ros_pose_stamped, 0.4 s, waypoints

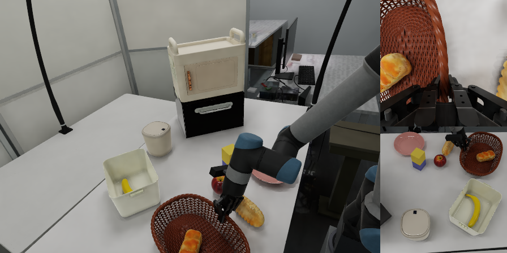R 415 237 63, 15 38 -91, -33 -85 -41, 10. Camera 170 690 758, 51 -68 -53, -83 -55 -10
pose: {position: {x: 0.4149, y: 0.2370, z: 0.0631}, orientation: {x: -0.962, y: 0.178, z: -0.038, w: 0.205}}
gripper: {position: 0.0098}

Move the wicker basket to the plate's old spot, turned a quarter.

pose: {position: {x: 0.3996, y: 0.1289, z: 0.1671}, orientation: {x: -0.942, y: 0.262, z: -0.055, w: 0.200}}
gripper: {position: 0.0000}
